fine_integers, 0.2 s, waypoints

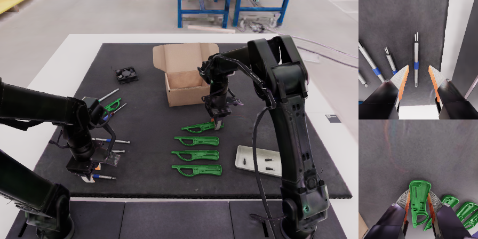R 395 -140 21, -5 -2 -100, -97 -24 5, 35. L 176 250 34, -1 0 -100, -99 14 1, 41. Camera -220 -7 623, 73 0 -69, 0 -100 -1
39507,-14022,2120,24450,-19064,-431,3456,17592,25003,3449,20539,-23701,-56,4084

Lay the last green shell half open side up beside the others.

38163,-12920,3785,22945,-21296,-100,0,17621,24994,3450,20518,-23736,-28,4022
